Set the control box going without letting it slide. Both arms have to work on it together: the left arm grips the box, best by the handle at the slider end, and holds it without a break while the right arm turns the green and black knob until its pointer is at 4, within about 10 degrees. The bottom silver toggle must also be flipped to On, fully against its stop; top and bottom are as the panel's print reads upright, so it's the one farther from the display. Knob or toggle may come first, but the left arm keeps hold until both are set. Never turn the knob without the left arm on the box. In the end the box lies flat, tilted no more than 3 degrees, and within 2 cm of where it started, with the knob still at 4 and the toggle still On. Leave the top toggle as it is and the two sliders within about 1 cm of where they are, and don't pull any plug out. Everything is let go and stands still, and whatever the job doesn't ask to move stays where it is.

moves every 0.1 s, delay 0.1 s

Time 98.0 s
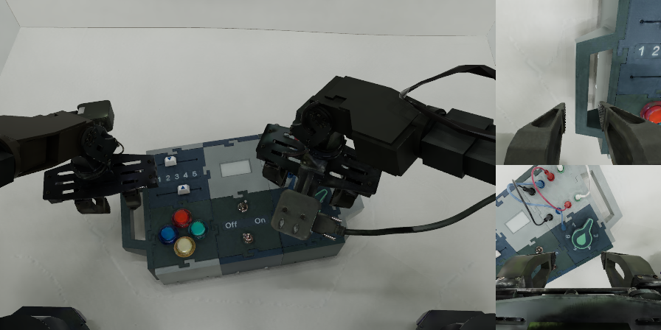C563 R521645312496600502592504461067 L451660314501600500599499513032

R507526498 L500526499
R506530498 L500518499
R506532498 L500509499501501500489
R506532498 L500504498501500500489
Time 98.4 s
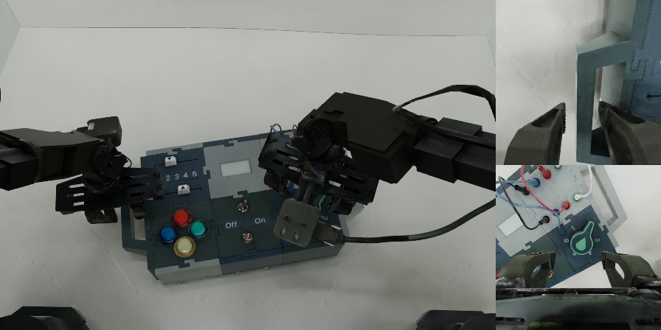C563 R521652313495600502592505461067 L452669314501600501599499513029

R507530498 L500500499501500500474
R507527498 L500499498500501500479
R506522498 L499499498500501500487
R506518498 L499500498500500500487
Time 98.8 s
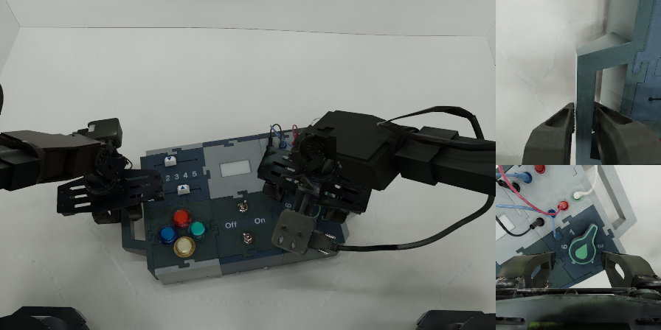C563 R521660313495600502592505461067 L452670315501600501599499514015

R506513499 L499501498500500500487
R506509499 L499502498
R507508499
R507506498
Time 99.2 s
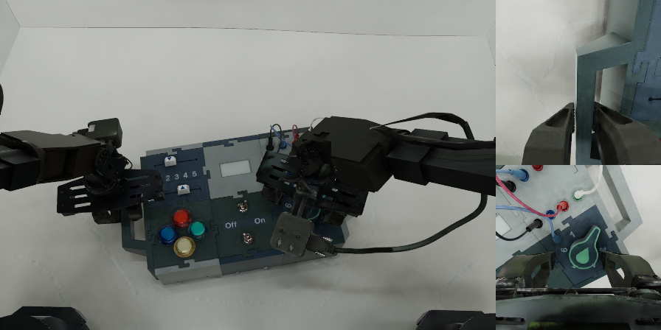C563 R520663313495600502592505461067 L452670315501600501599499514015

R507505498
R507505498
R507505498
R507505498
R507505498
R506505497
R507505498
R507505498
R507505498
R507505498
R506505497
R505503498
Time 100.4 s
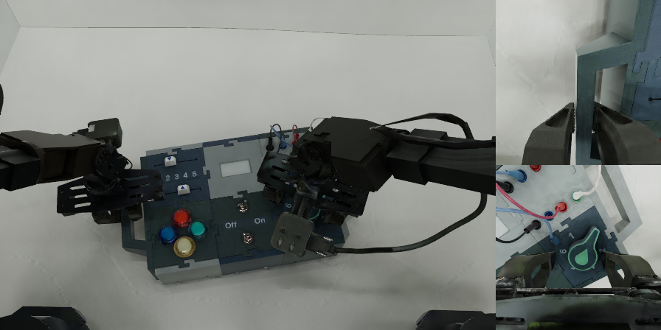C563 R521664313495600502592505461067 L452670315501600501599499514015

R503502498
R503502499
R503502499
R503502499
R503502498
R503502498
R502501499
hold
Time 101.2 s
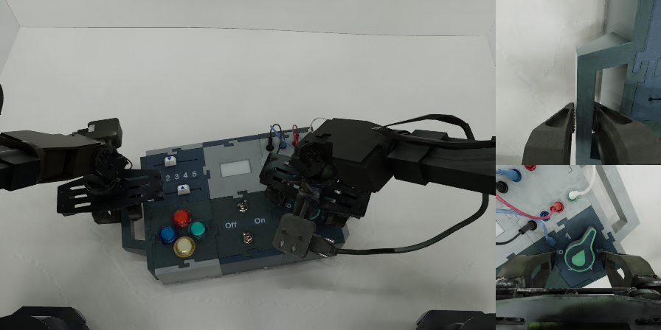C563 R522664313496600501592504460067 L452670315501600501599499514015

hold
R501501500500500499464
R501501500500500499464
R501500500500500500477
R500500500500500500490
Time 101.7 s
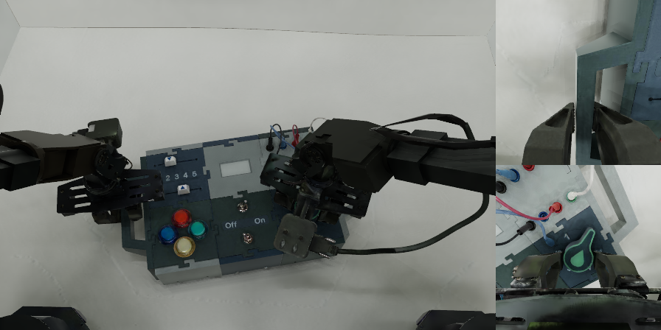C563 R522665313497600501592503461041 L452670315501600501599499514015

R500500499500500500490
R499500499500500500490
R500500500500507500490
R500500500500514500490
R500500500500527500490
R499500499500536500490
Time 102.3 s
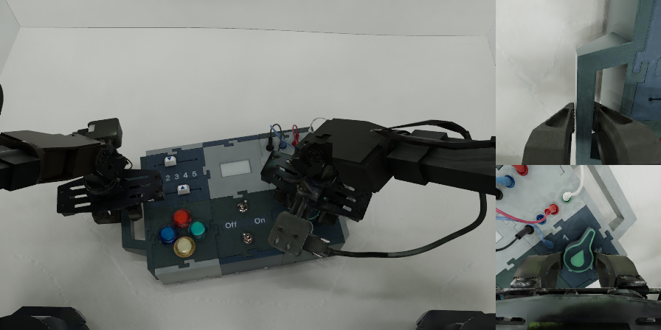C563 R522665313497600501586503450041 L452670315501600501599499514015

R499500500500545500490
R499500500500552500490
R499500500500554500490
R499500500500555500490
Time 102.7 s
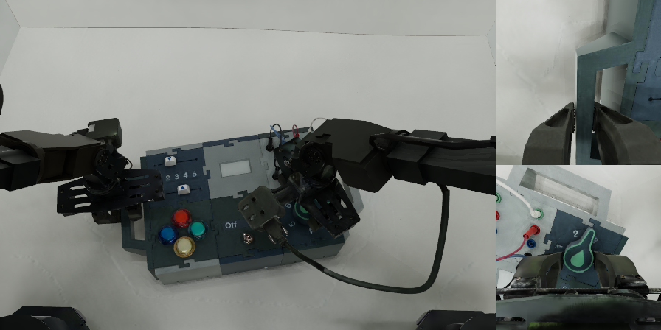C563 R521665314498600503542504410041 L452670315501600501599499514015

R499500500500555500490
R499500500500555500490
R499500500500554500490
R499500500500555500490
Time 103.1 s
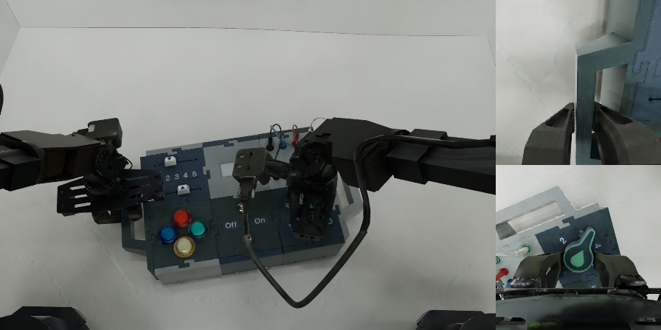C563 R521665316500600504472504404041 L452670315501600501599499514015

R499500499500548500490
R499500500500542500490
R499500500500529501490
R499500500499519500490
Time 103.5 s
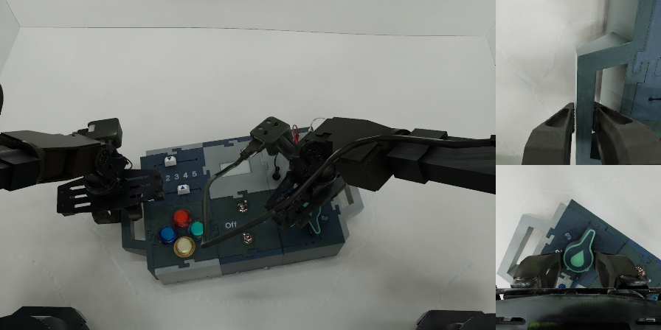C563 R523665317502600504423504436041 L452670315501600501599499514015

R499500500499509500523
R499500500500504501523
R498499501500502501516
R498499501
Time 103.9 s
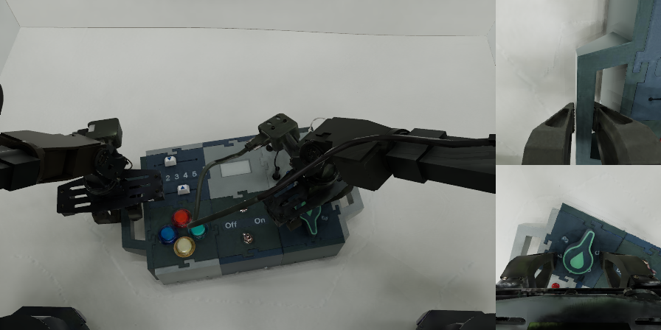C563 R523665317503600502416504445062 L452670315501600501599499514015

R499499501
R499499502
R499499502
R499497502
R499495502
R499487502
R497479502
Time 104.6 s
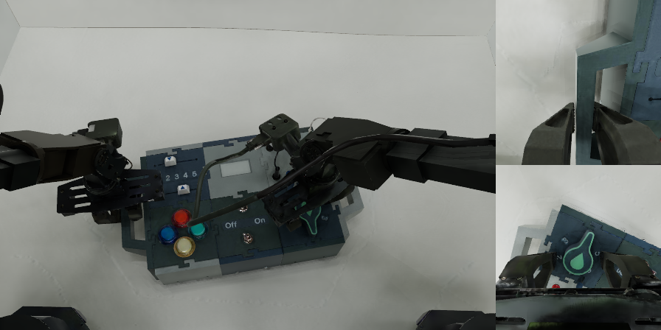C563 R523665316503600501416503446063 L452670315501600501599499514015

R494473503
R490471504503502502500
R480477500503506502460
R470483495502509502460
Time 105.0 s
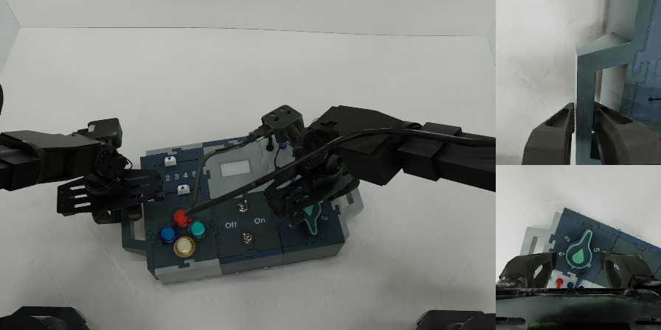C563 R523659316504600501414504449056 L452670315501600501599499514015

R457488490502512502460
R450493486502515501471
R445497484502517501484
R444499482502517501500
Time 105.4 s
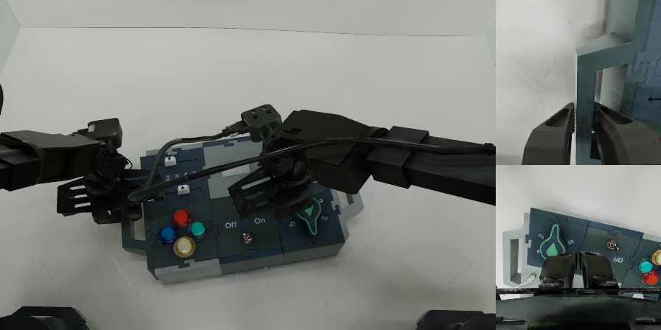C563 R511656312504600501406504466001 L452670315501600501599499514015

R451504485501514502500
R458509488501511502500
R471512494502507502500
R480513497502504502500
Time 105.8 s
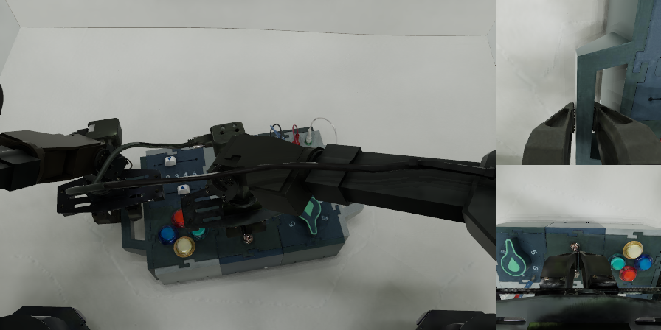C563 R498660307505600500401505484000 L452670315501600501599499514015

R487508500502501502500
R490503501
R491498502
R492497501
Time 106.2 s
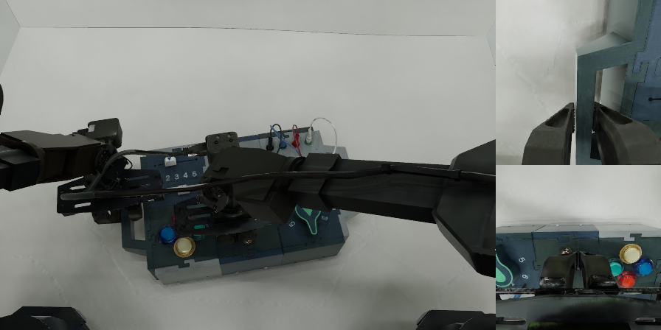C563 R495664306505600500401505486000 L452670315501600501599499514015

R492495501
R492495501
R492495501
R492495501
R492495501
R492495501
R494496500
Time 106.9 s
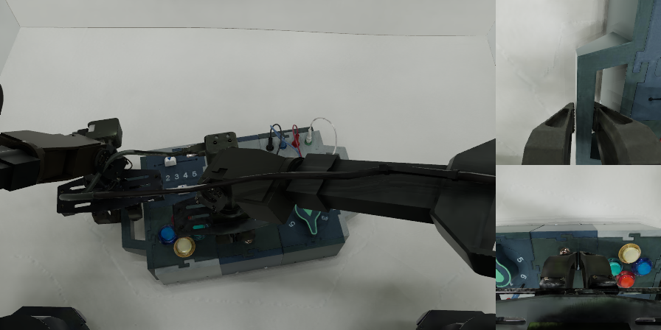C563 R495664306505600501401505486000 L452670315501600501599499514015

R497497500
R498497500
R499498501
R499498501
R499498501
R499498501
hold
R499498501
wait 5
R502499500
R505499501
R513499501
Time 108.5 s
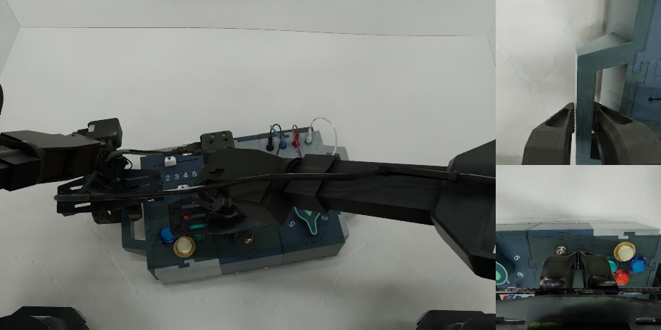C563 R493663306503600502401503486000 L452670315501600501599499514015

R522501502
R526503503
R526504503
R519504502
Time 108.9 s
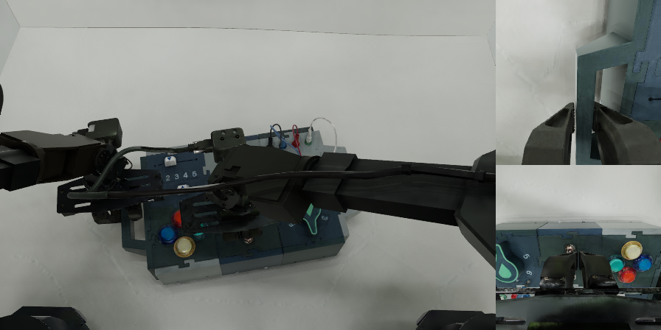C563 R497662307502600502401502485000 L452670315501600501599499514015

R514505501
R510504500
R508504499
R508496499
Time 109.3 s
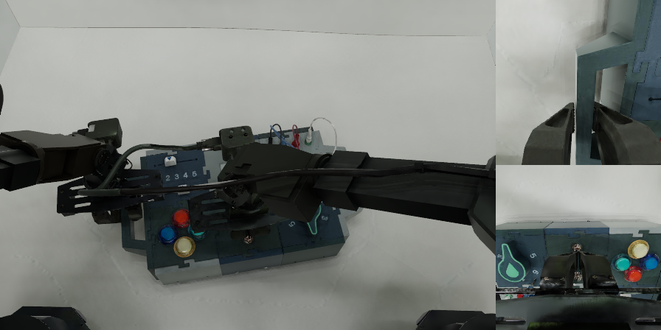C563 R500662307502600503401502485000 L452670315501600501599499514015

R508488499
R507474499499500499522
R505464500499501499522
R503461501499501500538
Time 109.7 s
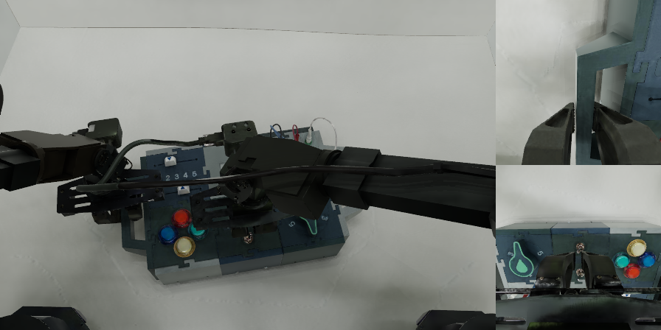C563 R501656307503600502401503485013 L452670315501600501599499514015

R502463501499501500524
R502475501499500500534
R502485501499500499524
R502494501500500499513
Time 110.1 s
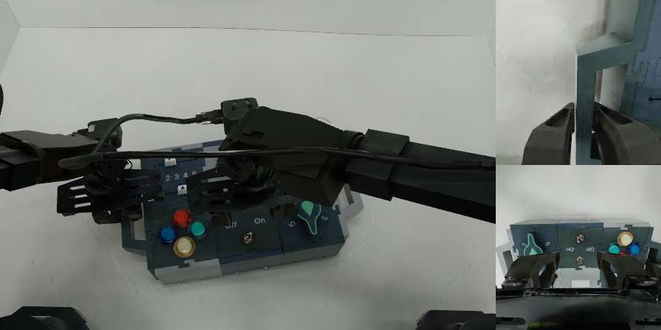C563 R501644307503600502401503486060 L452670315501600501599499514015

R501498501
hold
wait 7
L500501499500500500515
L500501499500501500515
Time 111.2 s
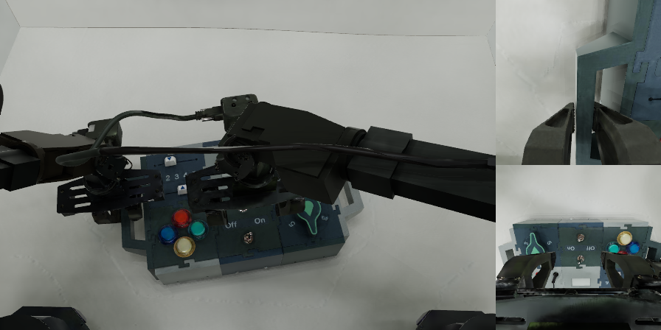C563 R502643307503600502401503486066 L452670314501600501599499514015

L500500499501501500512
hold
hold
hold
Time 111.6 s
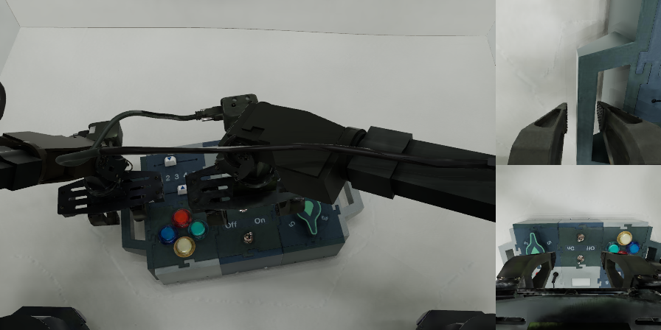C563 R502643307503600502401503486066 L452671314501600501599499514028

hold
L500495500
L500492500
L500480501
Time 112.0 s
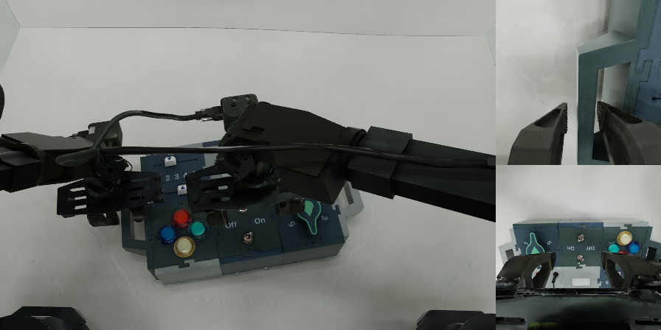C563 R502643307503600502401503486066 L451670314500600501599499513028

L501470501
L502457504
L502449504
L502450505501500499520
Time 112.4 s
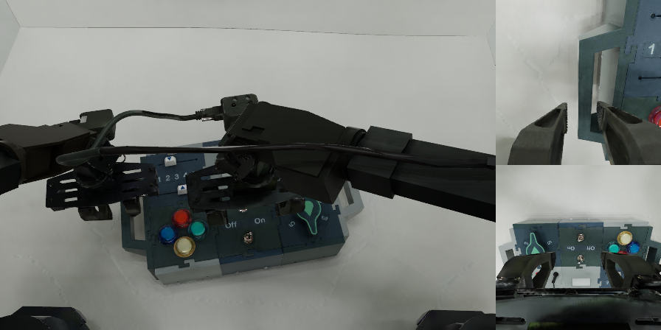C563 R502643307503600502401503486066 L451660313500600500599500513028

L502455505501500499520
L502469504501500500530
L501480504501500500521
L502489504501500500511
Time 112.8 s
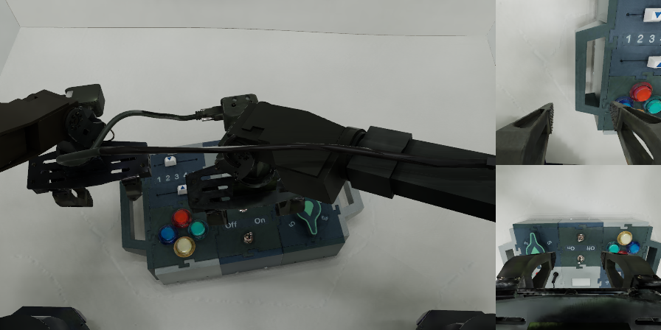C563 R502643307503600502401503486066 L451647313500600500599500513060

L502493504
L502495504
L502495505
L502495505
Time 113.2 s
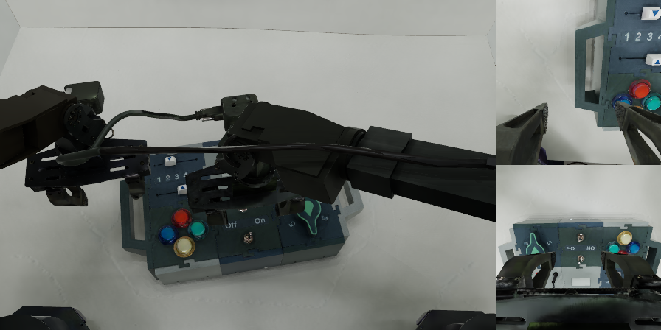C563 R502643307503600502401503486066 L451646313500600500599500513066

L501496505
L501496505
L501496505
L501496505
L501496505
L501497503
L501498502
hold
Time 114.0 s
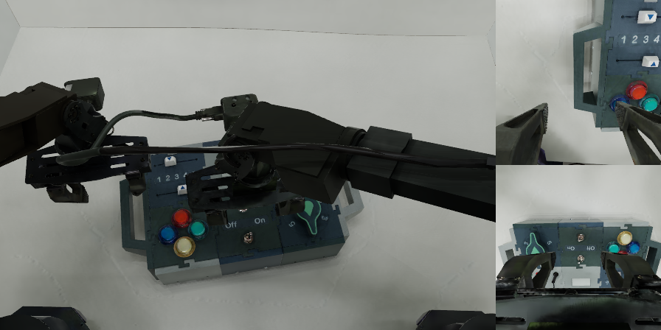C563 R502643307503600502401503486066 L452645314500600501599500513066

hold
hold
hold
hold
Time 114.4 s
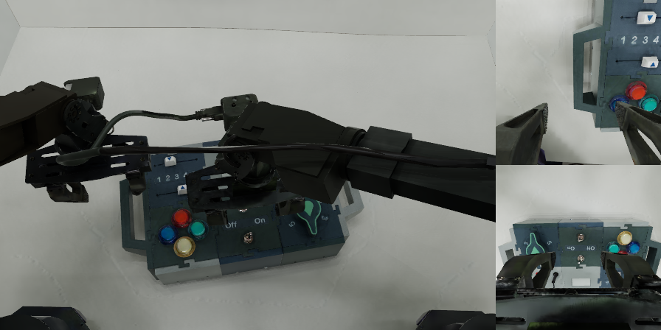C563 R502643307503600502401503486066 L452645314500600501599500513066

hold
hold
hold
hold
